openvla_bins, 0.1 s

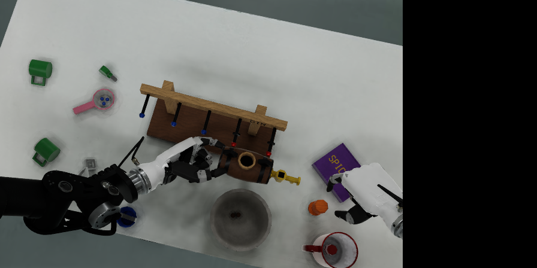R 258 134 911, -67 39 63, -28 -92 27, 39, tips -57 130 163, -65 188 181, -59 123 127, -78 125 114, -99 131 105. L 43 54 905, 97 6 -23, 22 -61 76, 50, tips 5 110 197, 4 192 200, 20 129 150, 41 136 144, 62 141 138. Camera 1002, 0 -24 -97

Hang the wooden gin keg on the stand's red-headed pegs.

128 128 128 128 128 128 166 128 128 128 128 128 128 128 128 128 128 128 128 128 128 128 128 129 128 128 128 128 5 128 128 128 128 128 128 128 128 128 128 128 128 128 128 128
